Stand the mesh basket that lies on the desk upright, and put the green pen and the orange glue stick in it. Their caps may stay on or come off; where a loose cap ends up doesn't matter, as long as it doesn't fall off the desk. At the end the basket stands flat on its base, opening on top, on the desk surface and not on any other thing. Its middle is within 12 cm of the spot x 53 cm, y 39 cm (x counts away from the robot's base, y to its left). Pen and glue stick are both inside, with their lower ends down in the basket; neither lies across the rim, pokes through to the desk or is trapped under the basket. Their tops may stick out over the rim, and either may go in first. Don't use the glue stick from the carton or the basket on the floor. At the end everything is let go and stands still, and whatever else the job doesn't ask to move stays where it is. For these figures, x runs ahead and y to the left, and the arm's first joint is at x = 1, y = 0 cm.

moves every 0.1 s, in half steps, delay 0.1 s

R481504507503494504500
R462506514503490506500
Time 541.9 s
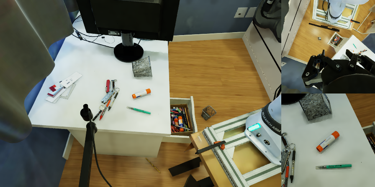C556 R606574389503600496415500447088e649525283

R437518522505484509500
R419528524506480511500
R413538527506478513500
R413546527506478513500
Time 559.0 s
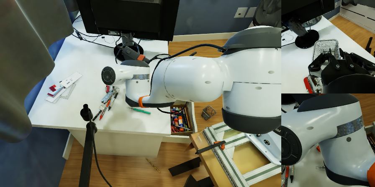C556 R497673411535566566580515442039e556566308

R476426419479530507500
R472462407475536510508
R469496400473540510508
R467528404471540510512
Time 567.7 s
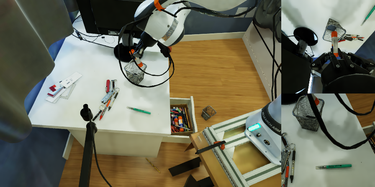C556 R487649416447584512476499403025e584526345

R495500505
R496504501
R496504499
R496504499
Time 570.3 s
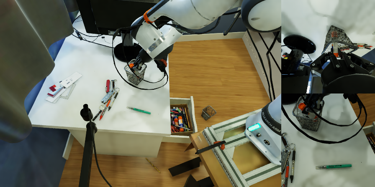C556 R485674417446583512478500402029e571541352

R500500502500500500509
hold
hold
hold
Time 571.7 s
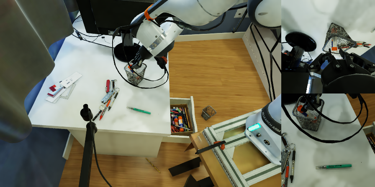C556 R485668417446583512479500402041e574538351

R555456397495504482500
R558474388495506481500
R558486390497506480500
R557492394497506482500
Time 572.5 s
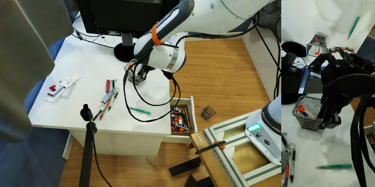C556 R494665390460591508477498403041e581527339

R549506412500508484500
R548510414500508484500
R544514417500508486500
R542516417500506486500
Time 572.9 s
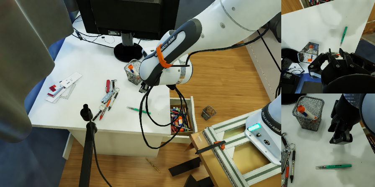C556 R499669376468595507475499403041e581526332

R534508444500506490500
R529510453501506492500
R527514462501506492500
R525516464501506492500
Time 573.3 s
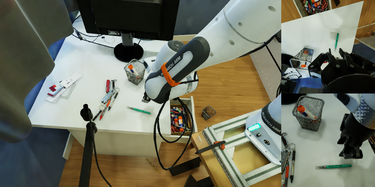C556 R502673365473596506473499404041e581526326

R520514475501504492500
R515516480501504492500
R514518486501504494500
R512518488499504494500
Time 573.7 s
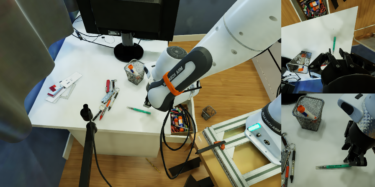C556 R504676361477597506472499404041e580527323

R508518489499502494500
R506516487
R502514486
R500514484499504496500
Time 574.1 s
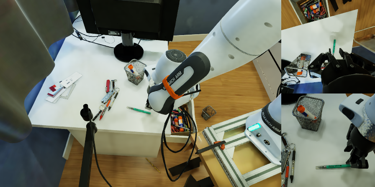C556 R506678360479598506472500404041e579528322

R498512486
R495508491
R495504493
R493500495
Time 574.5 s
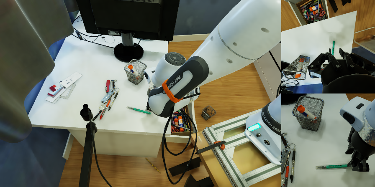C556 R507681358481598506472500404041e578529322

R493498495
R493496495
R495496495
R495496495
R495498495
R495498495
R495496495
R495496495
R495496495
R495496495
R495496495
R497498496
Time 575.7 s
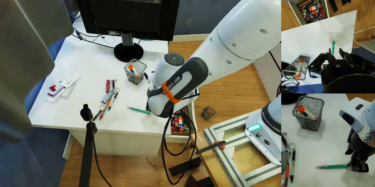C556 R506681358481598506471500404041e577530321

hold
hold
R501498504
R501498504
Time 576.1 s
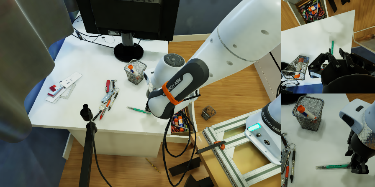C556 R506681357481598506471500404041e577530321

R501498504
hold
hold
hold
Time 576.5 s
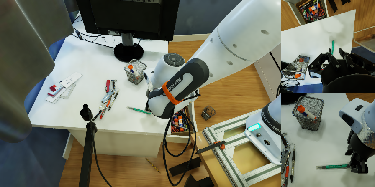C556 R506680358481598506470500404041e577529321

hold
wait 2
R494518501
R490538503
R484556504
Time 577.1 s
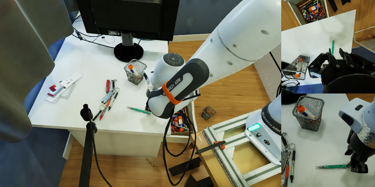C556 R506680358481598506471500404041e577530321

R481568509
R480568515
R480562515
R482550513
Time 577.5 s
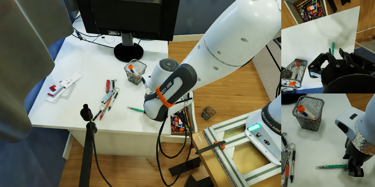C556 R504689357483598505470499405041e572535323

R483538511
R487526508
R491518505
R493514505
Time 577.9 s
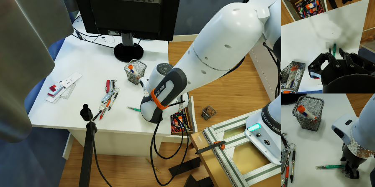C556 R503694358483598505470500404041e567540325

R495512505
R497512505
R499512506
R499510506503498504460
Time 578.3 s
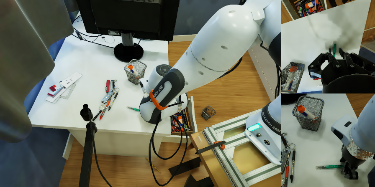C556 R502696358482598505470499404041e567541326

R499510506502498502460
R501510504502498502461
R500500500500500500500
R500500500500500500510
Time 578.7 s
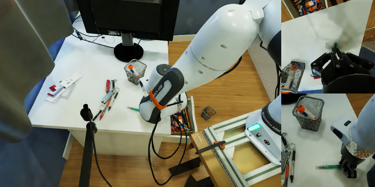C556 R502695359482598506471500404014e567541327

R502500502500500500518
R502500502500500500518
R502500500500500500509
hold
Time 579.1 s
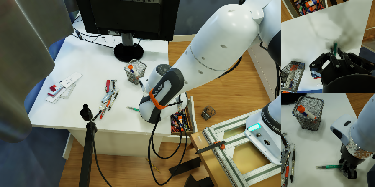C556 R502695359482598506471500404028e567541327

hold
R502500500500500500471
R502500500500500500471
R502500500500500500474
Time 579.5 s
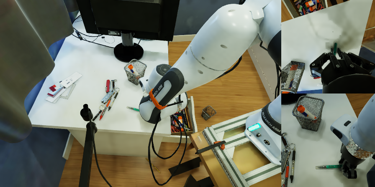C556 R502695359482598506471500404021e567541327

R502500500500500500484
R504486501503492495490
R507474503506484489490
R505444505511474478490
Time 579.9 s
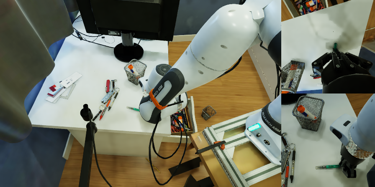C556 R502695360483598506473501404010e567540325

R505418505514468472490
R503394508516464469490
R502382512516462469490
R500382526516462469490
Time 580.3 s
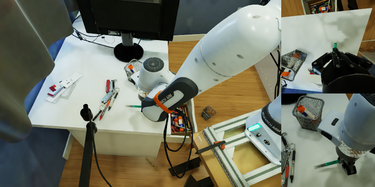C556 R501685362496599512491512401010e571537314

R500386538513462468490
R496394551513462468490
R492398556513460468490
R488412556513458468490
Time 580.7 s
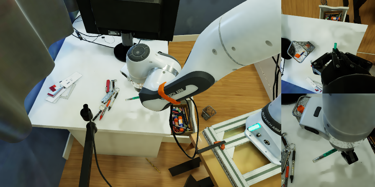C556 R501669369509597522513520403010e577532310

R488422554513456468490
R486434553513456466490
R486440555515456465490
R483448561515454465490
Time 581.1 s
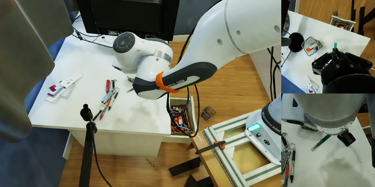C556 R501657378520592532536524410010e577531311

R480454568515454465490
R479460574517454463490
R477464578517454463490
R475468579517454463490
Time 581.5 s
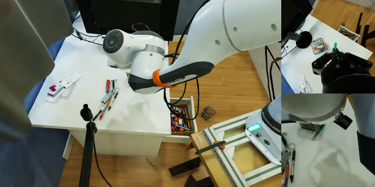C556 R500649388527585545558523422010e576533311

R475472579517454463490
R476476580514456461490
R476480580514456461490
R478488558510468472490
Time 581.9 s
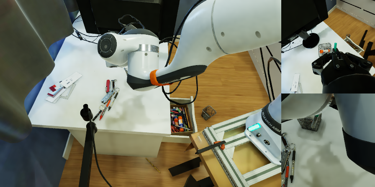C556 R498644400530575559577518439010e572536312

R479494552508470474490
R479496546509470476490
R477496546509470476490
R477500534504476483490
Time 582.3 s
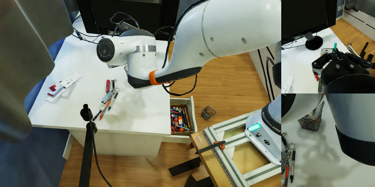C556 R498642408531567568586510451010e569539312

R476506530502478486490
R476508528502480488490
R476510528502480490490
R476510526500482490490
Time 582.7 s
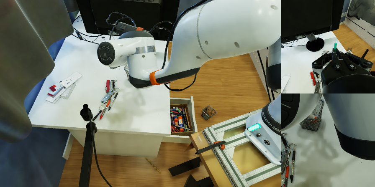C556 R497641413530562572591505458010e568541312

R477512524501482492490
R477510522501484492490
R477510522501484492490
R478512515499486492490
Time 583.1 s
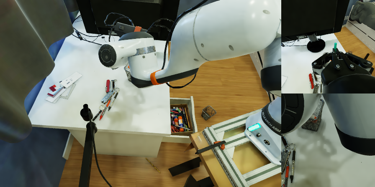C556 R496641416529559576593502463010e567543313

R477512511497488494490
R479512505496490499490
R480512503496492499490
R480510501496492499490
